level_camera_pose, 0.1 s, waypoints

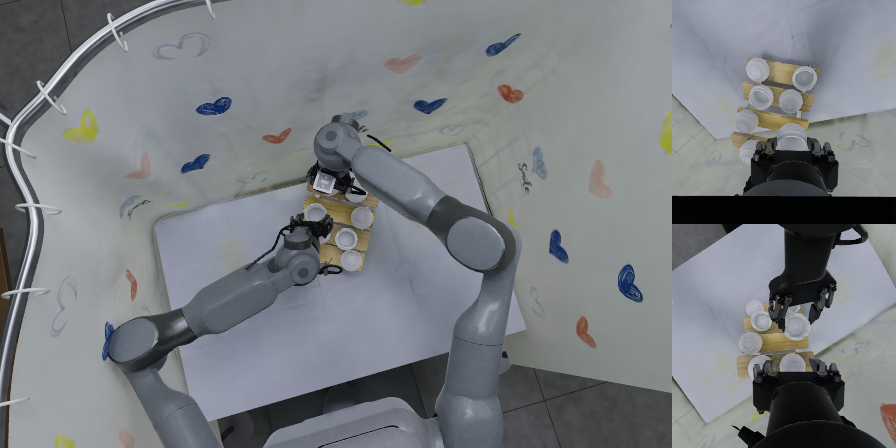R -19 1331 352, -6 100 -3, -96 -5 29, 69. L -52 1366 291, 11 85 51, -99 10 6, 60. Camera 1587, 0 98 19, 100 0 0
R495833338494600497404495529069 L487841323511585551401510506060

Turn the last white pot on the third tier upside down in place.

R499828337483598490409488539069 L489837322520586548402522501053
